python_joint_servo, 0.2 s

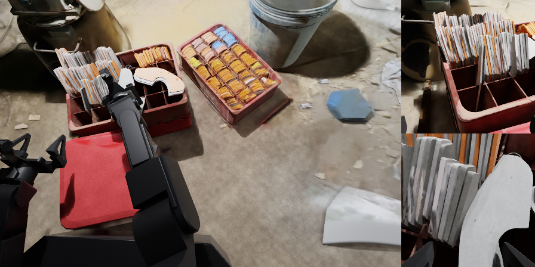R joints -44 -9 30 -39 -15 8 34, 629 66 286, 60 42 -68, 55 -83 -2, 55. L joints -3 -6 1 106 6 0 -31, 451 227 363, 95 -1 -32, -2 -100 0, 99. Camera 283 -233 931, 32 4 -95, 4 -100 -3
right.servo_j([-0.761, -0.151, 0.521, -0.677, -0.255, 0.145, 0.597])
right.gripper.move(0.055)
left.servo_j([-0.055, -0.098, 0.018, 1.847, 0.100, -0.003, -0.544])
left.gripper.move(0.099)

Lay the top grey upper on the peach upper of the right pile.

right.servo_j([-0.765, -0.152, 0.524, -0.647, -0.251, 0.141, 0.575])
